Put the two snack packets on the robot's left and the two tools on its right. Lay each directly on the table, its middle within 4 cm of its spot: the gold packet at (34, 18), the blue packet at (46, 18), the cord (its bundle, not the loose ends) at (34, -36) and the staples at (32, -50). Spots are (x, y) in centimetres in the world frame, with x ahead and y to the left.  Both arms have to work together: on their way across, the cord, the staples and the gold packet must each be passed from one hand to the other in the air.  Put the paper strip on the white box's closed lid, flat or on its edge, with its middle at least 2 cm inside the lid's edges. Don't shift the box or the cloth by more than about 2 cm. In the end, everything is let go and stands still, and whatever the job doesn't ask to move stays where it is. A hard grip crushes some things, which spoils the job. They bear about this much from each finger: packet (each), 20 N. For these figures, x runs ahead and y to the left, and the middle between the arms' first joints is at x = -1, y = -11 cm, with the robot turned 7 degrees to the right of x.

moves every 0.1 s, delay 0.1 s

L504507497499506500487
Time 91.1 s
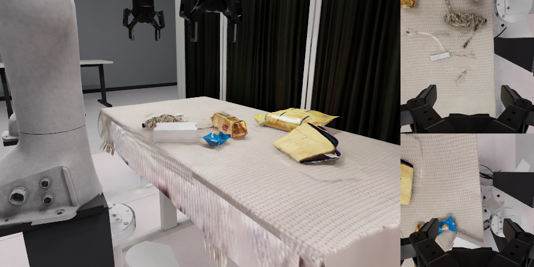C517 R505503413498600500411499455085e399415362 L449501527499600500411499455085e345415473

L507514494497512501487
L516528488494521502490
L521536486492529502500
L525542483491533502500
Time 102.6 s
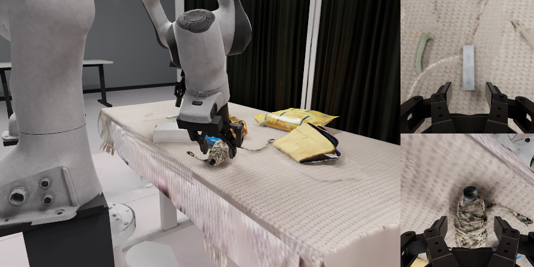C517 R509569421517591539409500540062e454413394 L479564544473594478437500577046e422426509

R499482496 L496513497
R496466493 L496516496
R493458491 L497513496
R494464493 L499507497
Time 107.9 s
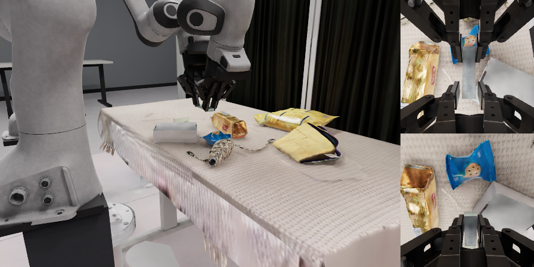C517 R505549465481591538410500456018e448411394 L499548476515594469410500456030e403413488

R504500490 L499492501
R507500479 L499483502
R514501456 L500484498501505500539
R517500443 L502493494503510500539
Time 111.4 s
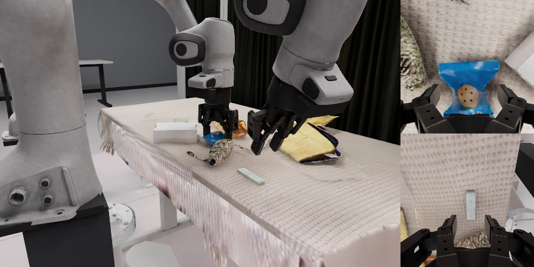C517 R530553388482591538410501456038e458412379 L510573455500600500433500574076e430430480

L500499501500500500488
hold
hold
hold
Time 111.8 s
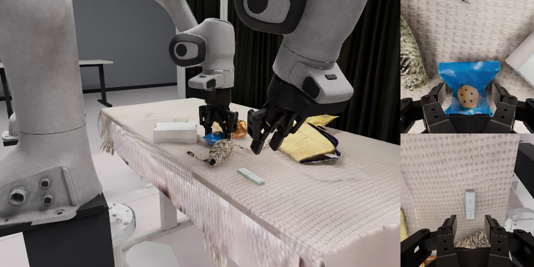C517 R530553388481591538410500455038e458412379 L510573455500600500433500574063e430430479

L499491500
L499482500
L499467500
L498460500
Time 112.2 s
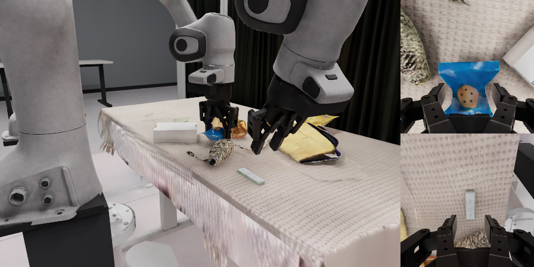C517 R530553388481591538410500455038e458412379 L511566455500600500433500574063e427427480

L498467500
L498477500
L498493499
hold
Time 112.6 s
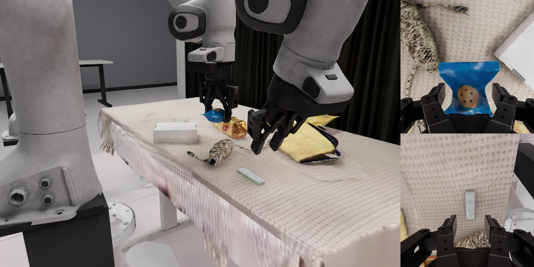C517 R530553388481591538410500455038e458412379 L510555455500600500433500574063e420422481

hold
hold
hold
hold
L496496508
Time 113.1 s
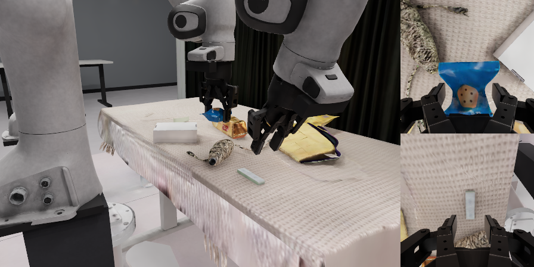C517 R530553388481591538410500455038e458412379 L510555455500600500433500574063e420421481

L493491516
L483489536500493500500
L475492549500487500500
L469498559500487500500
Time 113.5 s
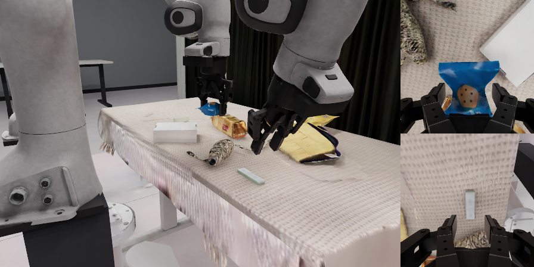C517 R530553388481591538410500455038e458412379 L506552466499600500428500569063e415418484

L471500559500487499500
L471500558500488499500
L471499559500488500500
R499500511500501500526 L471499559500488500500
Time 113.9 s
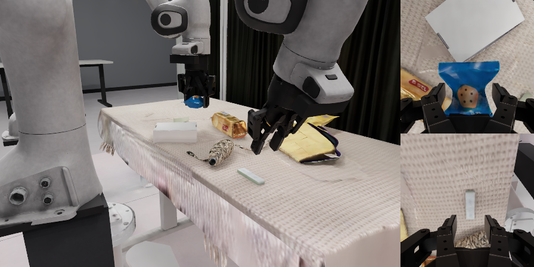C517 R530553388481591538410500455038e458412379 L493552492500600500415500553063e405413490

R499500521500501500526 L472499559500488499500
R497499543499502499522 L472499558500488499500
R497499556499503499514 L470499558500488500500
R495499565499502499506 L472499558500488500500
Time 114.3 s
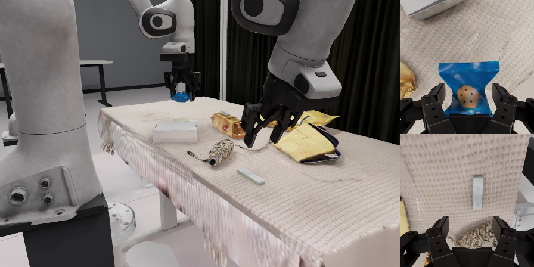C517 R529553400481591537410499457061e457412381 L481552518500600499407500536063e398411495

R497500565499503499500 L472500559500488500500
R498500564499503499500 L472501559500487500500
R498501565499503499500 L472502559500487500500
R498501565499503499500 L476512551500489500500
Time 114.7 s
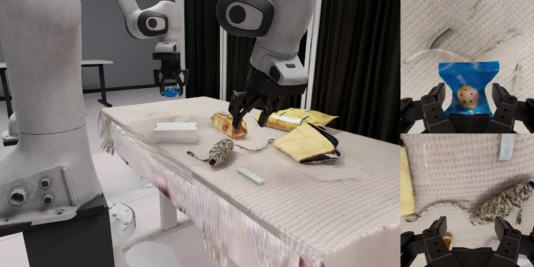C517 R528552428483592537408499460064e456412388 L468552543500600499401500516063e396411500

R498501565499503499500 L481521546501492500500
R498500565499503499500 L491534524501496500500
R499500565499503499500 L499540509
R498504562499503499500 L503534499
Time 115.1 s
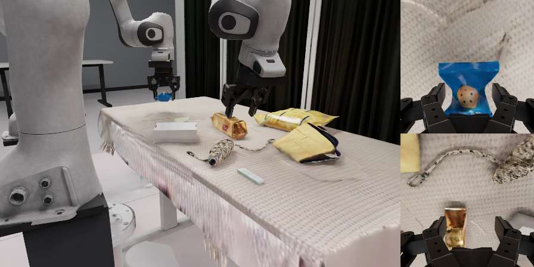C517 R526552460486592535407499464064e459416399 L461565558499600500400499506063e404415507

R498507558499503499500 L503524501
R499511540 L501511503
R499513524 L501508501
R501507506 L502505500500500500515
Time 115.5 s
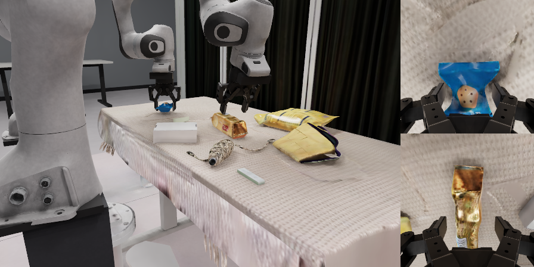C517 R525557479487593534406499466064e462420408 L461572558500600500400500506063e411419511

R501501501 L502502501500500500515
R501497500 L502499501500500500513
hold
hold
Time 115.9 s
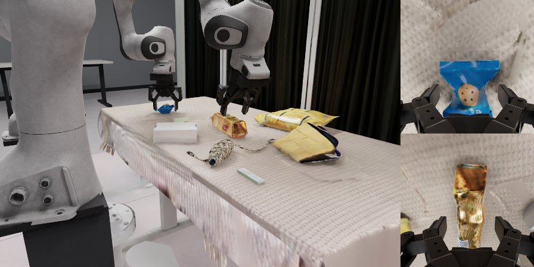C517 R525557479487593535406500467064e463421409 L462572559500600500400500506078e412420511

hold
hold
R499507503 L500490500
R498515506 L500481500
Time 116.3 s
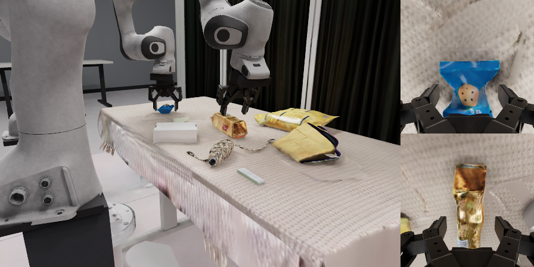C517 R525557479487593535406500467064e463422409 L462572559500600500400500506078e410419510

R498524509500501500500 L499464500
R499526511 L497456500
R500521510 L497462499
R500517509501501499500 L498474499
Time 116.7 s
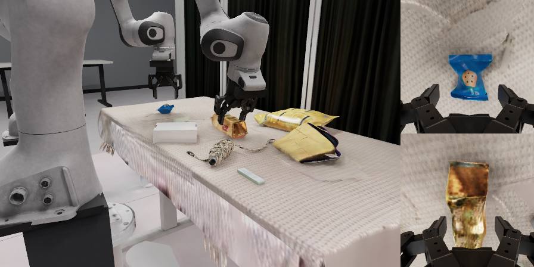C517 R523566482487593535406499467064e467426414 L462557559500600500400500506078e401414506

R501510506 L499493499
R500507504
R501503502500500500479
R501501501500500500479
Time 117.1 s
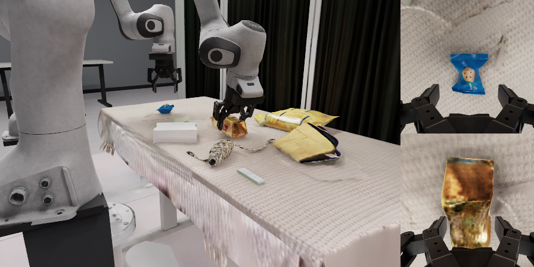C517 R523570484488593536405500468063e469428416 L462553558500600500400500506078e396412504

R501501500500500500483
R501501500500500500492
hold
hold
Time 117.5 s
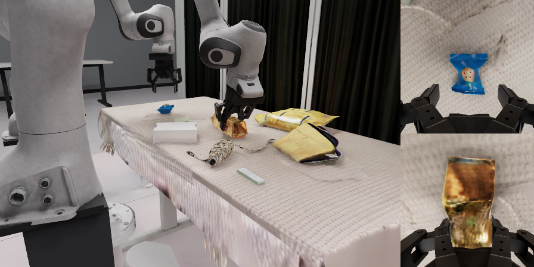C517 R523570485488593536405500468044e468428416 L462553559500600500400500506078e396412504

hold
R501491500
R501480500
R500459500
R498446499
R488451504 L503493491497496499486
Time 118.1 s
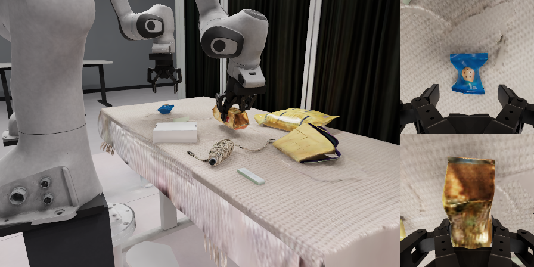C517 R524559485488593536405501468044e465424412 L462553559500600500400500506078e396412504

R480463508 L507487482493492498486
R462480520499498500500 L513473464486486497489
R449486528499495500500 L518464454483481496500
R442493533499494500500 L520461449480478495500
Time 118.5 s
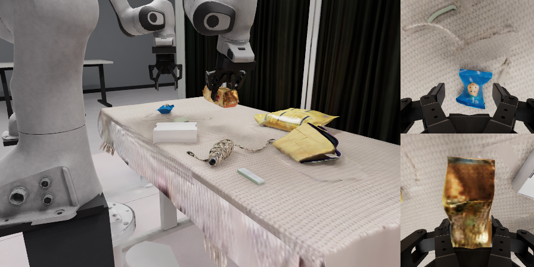C517 R513546491486593535406500465044e455417407 L465546549504599487401502489064e391410501

R444497532500495499500 L519465449478476495500
R450502528500496499500 L515477460482482496500
R453505527500496500500 L513485469488488497500
R469510519 L510497475495494499500
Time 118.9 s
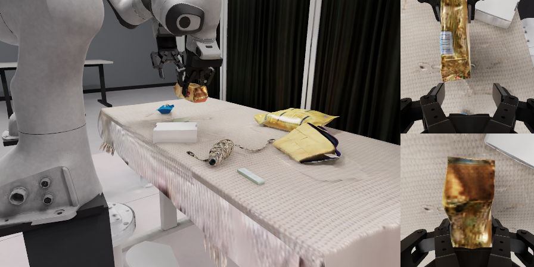C517 R489546505484593534410500457044e449416409 L473533530517592464409500459064e382408496

R484514511 L508504477
R498508502 L505505488
L502501496
R500495502 L500499502
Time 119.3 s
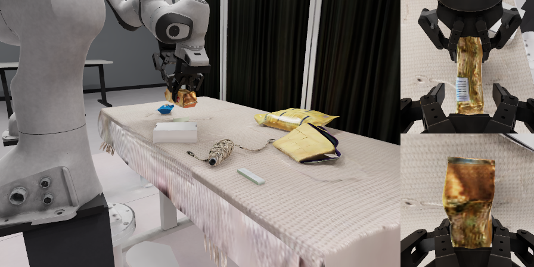C517 R482550509483593533410499456044e449418413 L475535523518591462410500456064e382408495

R500497500
hold
hold
hold
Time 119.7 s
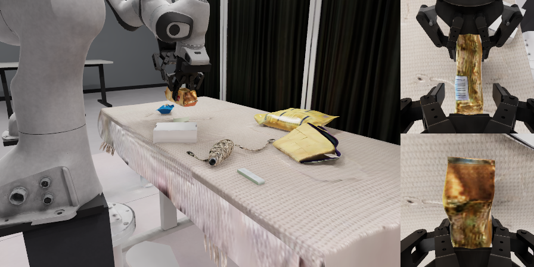C517 R482550509483593533410500456044e449418413 L475535523518591462410500456064e382408496

hold
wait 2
L502507497
L503515493
L505527489
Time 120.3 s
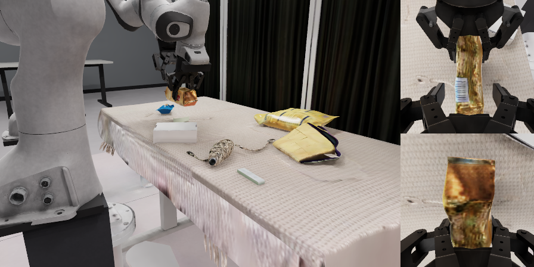C517 R482549509483593533410500456044e449418413 L476536522518590462410500456064e383408496

L506531488
L506525490
L504519493
L503511496
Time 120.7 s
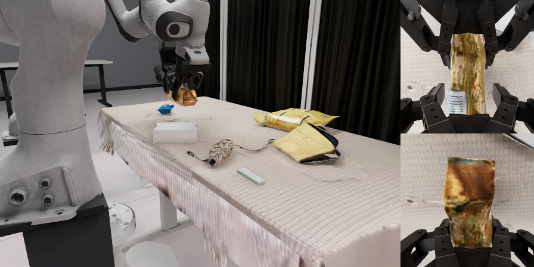C517 R482549509483593533410500456044e449418412 L477546518518591462410500456064e392410497

L502509497
L501504499500499500480
L501501500500499500480
L500501501501500500482
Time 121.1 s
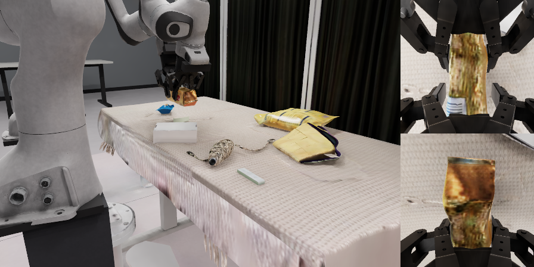C517 R482549509483593533410500456044e449418412 L478549516519590461410500456057e394410497

L500501501501500500492
hold
hold
hold
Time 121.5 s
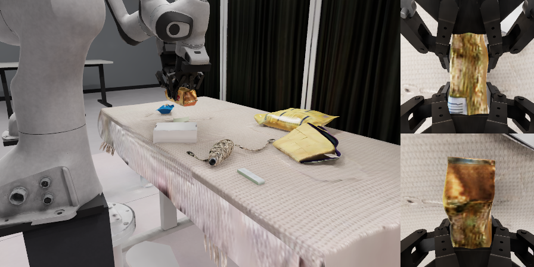C517 R482549509483593533410500456044e449418412 L478549516519590462410500456044e394410497

hold
hold
R500500500500500500517
R500500500500500500517
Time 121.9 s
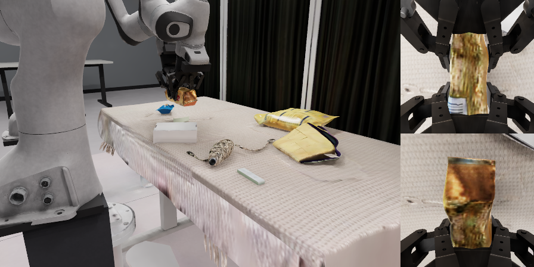C517 R482549509483593533410500456045e449418412 L478549517519591462410500456044e394410497

R500500500500500500513
R500502500500500500505
R501492496
R503482493
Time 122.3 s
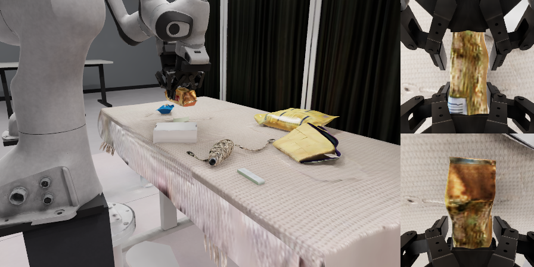C517 R482549509483593534410500456060e448417410 L478549517519591462410500456044e394410497

R505468488 L492500505
R506463486 L484500511
R504479492499495499478 L467501522
R501496500498491498478 L457501528
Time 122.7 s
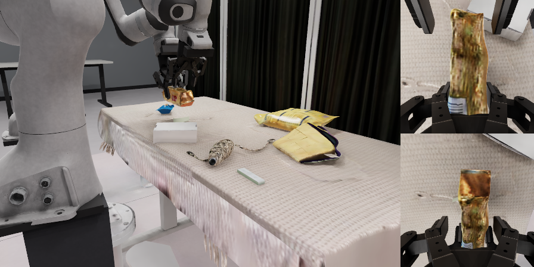C517 R484536505483593534411500455058e445413404 L473550520519591462410500455044e392410498

R499510506498481495481 L449501532
R499510508498472492490 L448501533
R498512509497467492500 L448503533
R498516510496464491500 L447506533
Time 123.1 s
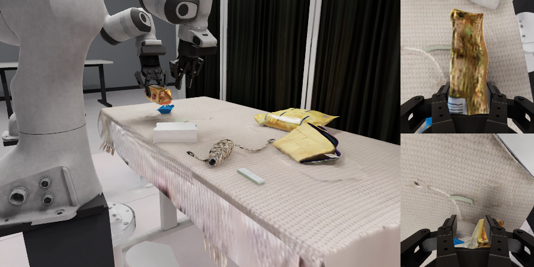C517 R484539507482595525431506428038e447415407 L453551534519591462411500455044e385409500

R499522513496464491500 L455513528
R498524514497464490500 L464519524
R497523514497463490500 L482529512
R498522513497463490500 L496535505
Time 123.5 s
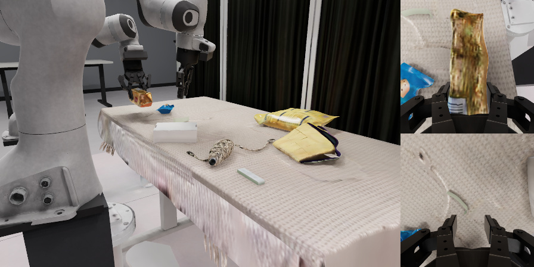C517 R482548511486598511482508402038e451420416 L435557546519591462410500455044e385410504

R499520512496465491500 L504529499
R500519510496466491500 L503521500
R499517510498474493500 L501510501
R499516509499482495500 L500508501
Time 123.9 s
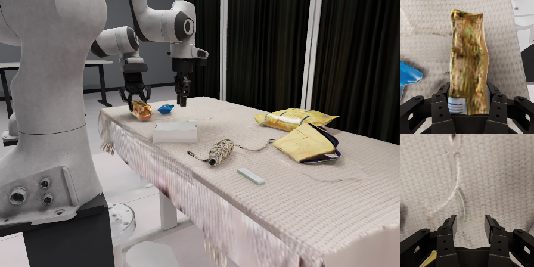C517 R481557516497600501535502406038e453426424 L435568546518591462410499456044e397413510

R500519507500491498500 L501505500500500500516
R500523507 L501501500500500500516
R500514505 L500499500500500499514
R500504503 L499500499500500499505
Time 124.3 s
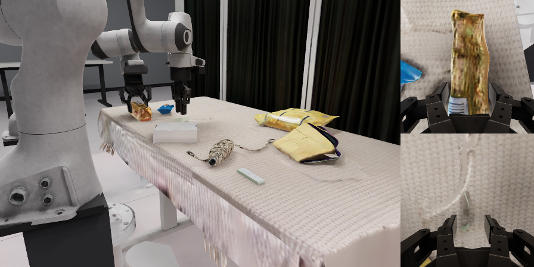C517 R481565518499600500546500411038e454430429 L435569546518591462410500456057e399414511

R500496501 L499500499
hold
hold
hold
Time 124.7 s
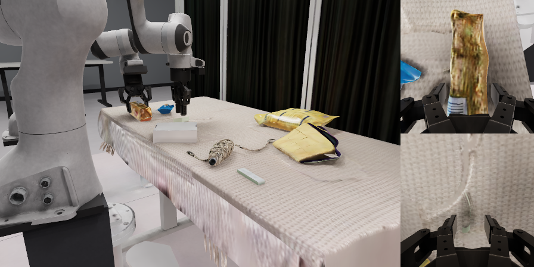C517 R481565519500600500546500411038e454431429 L435569546519591462410500456060e398414511

hold
hold
hold
R500506501 L499490502
R501512501 L498481504
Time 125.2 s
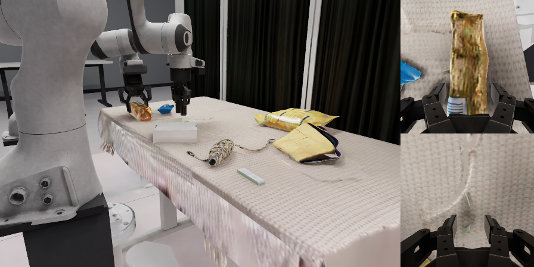C517 R481565519500600500546500411038e454431430 L435569546519591462410500456060e397414511

R501515501 L496464507
R501513501 L493455508
R501507501500500500462 L494461507
R501505501500500500462 L495473504
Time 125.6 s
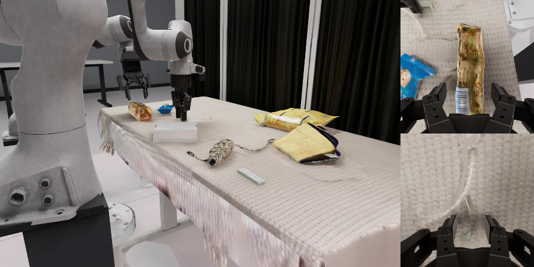C517 R481571519499600500546500411036e456434432 L434554550520591463410502455060e384410505

R500502500500500499466 L497492501
R500501500500500499475
R499500500500500500484
R500499500500500500493
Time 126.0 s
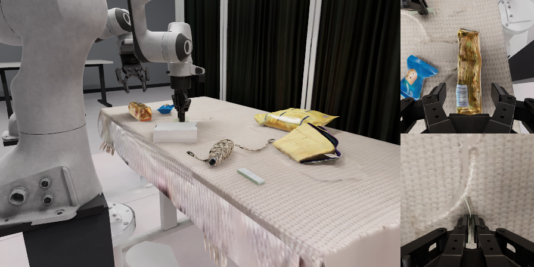C517 R481572519500600500545500411005e456434432 L433550550520591462410501456060e378409501

hold
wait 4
R500490499
R500480499
R500466496
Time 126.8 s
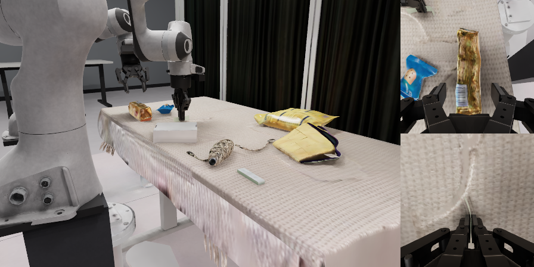C517 R481569519500600500545500411002e455433431 L433550550519591462410500456060e378409502

R499461493
R498470481499505501498
R497481471500510501498
R496492456500523500498
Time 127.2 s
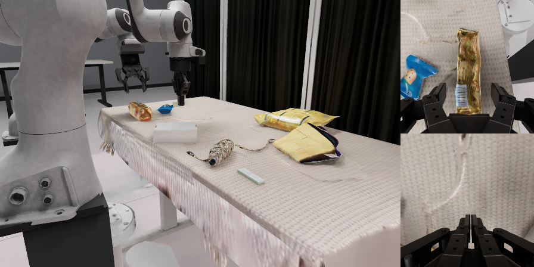C517 R481555514500600500541500409002e451424422 L433550550519591462410500456060e378409502

R496493448501535499498
R496496440500536499498
R495498438501534500498
R496501440500531500498
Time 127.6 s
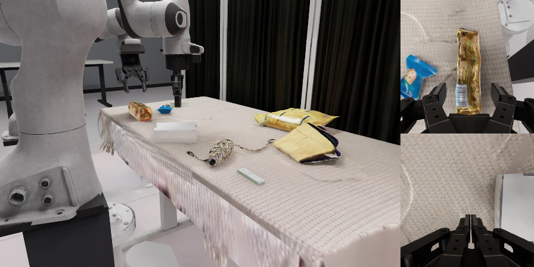C517 R479553491500600499492499400002e445416409 L433550550519591462410500456060e378409502

R496500443501529499498
R496499460500522499498
R497499472500514499498
R500500490500507500498
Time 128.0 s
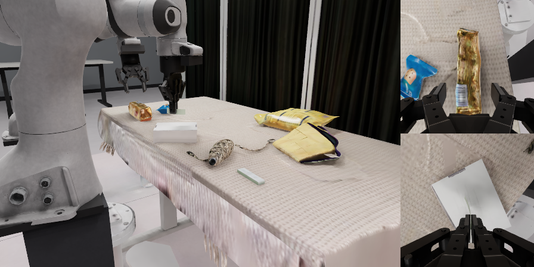C517 R478552470500600500455500411002e440410396 L433550550519591462410500456060e378409502

R501501498
hold
hold
hold
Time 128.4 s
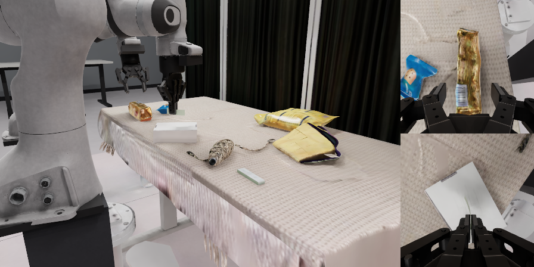C517 R478552469500600500452500413002e440410395 L433550550519591462410500456060e378409502

R500508501
R501515501
R501519500
R501516500
R501509501
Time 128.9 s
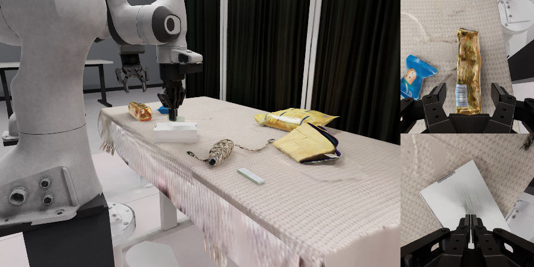C517 R478558469500600500452500413002e442411399 L433550550519591462410500456060e378409502

R501506501
R501503500500499500524
R500501500500499500524
R500499500500500500521
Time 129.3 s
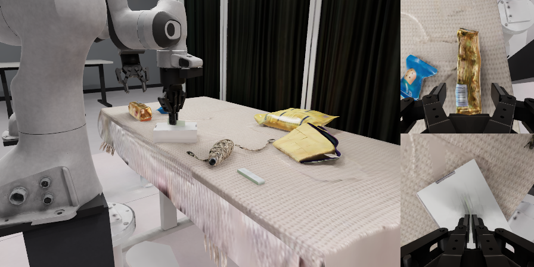C517 R478561469500600500452500412009e443412401 L433550550519591462410500456060e378409502

R500499500500500500513
hold
hold
hold
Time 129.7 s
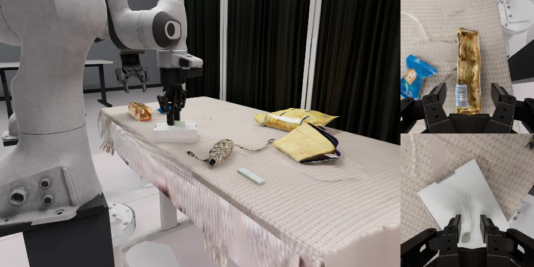C517 R478560469500600500452500412026e443412401 L433550550519591462410500456060e378409502

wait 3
R500491500 L500500500500500500525
R500482500 L500500500500500500525
R500465500500500500540 L500500500500500500522
R500457499500500500540 L500500500500500500513
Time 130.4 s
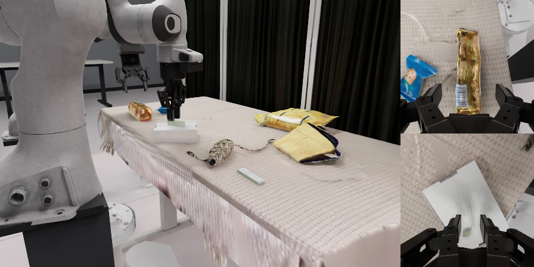C517 R478553469500600500452500412030e440410395 L433550550519591462410500456080e378409502

R499463499500500500540 L500500500500500500505
R499475500500500500540
R500493500500501500538
R500499501500501500530
